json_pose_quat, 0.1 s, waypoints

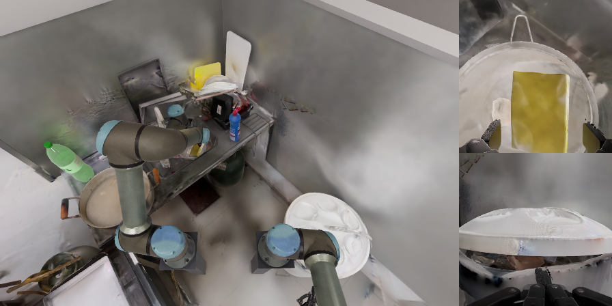R -159 -418 -148, 91 -42 -5, -42 -91 1, 0. L 607 199 -8, 1 -18 -98, -30 -94 16, 83. Camera -173 -19 1099, 54 0 -84, -1 -100 -1
{"right": {"position": [-0.159, -0.418, -0.148], "rotation": [0.151, 0.708, -0.154, 0.672], "gripper": 0.000}, "left": {"position": [0.607, 0.199, -0.008], "rotation": [0.086, 0.985, -0.151, 0.018], "gripper": 0.083}}

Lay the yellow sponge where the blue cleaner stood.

{"right": {"rotation": [0.151, 0.709, -0.153, 0.672]}, "left": {"rotation": [0.087, 0.985, -0.151, 0.019], "gripper": 0.084}}
